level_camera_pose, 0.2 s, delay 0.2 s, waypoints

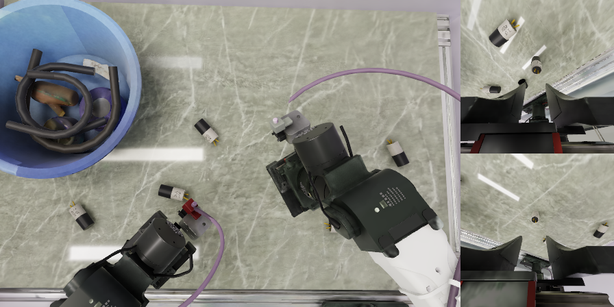R 153 558 -9, -13 97 19, 86 2 51, 56. L -129 604 -137, 15 98 13, 70 -1 -71, 48. Camera 701, 3 99 10, 100 -3 0
R538640248487597519586502551056 L468651216515598513570499429048

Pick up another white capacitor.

R539638247486597520586502551056 L470649218517597518571500430048
